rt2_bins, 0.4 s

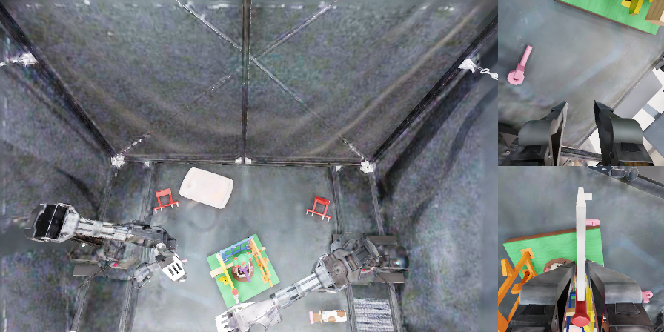R -202 0 182, 8 3 -100, -30 95 0, 8. L -95 229 121, -39 -8 -92, -69 -63 35, 32. Camera -197 -1 1249, 44 -2 -90, 2 -100 3

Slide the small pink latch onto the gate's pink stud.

0 128 128 128 128 128 128 255 151 139 117 128 91 83 131
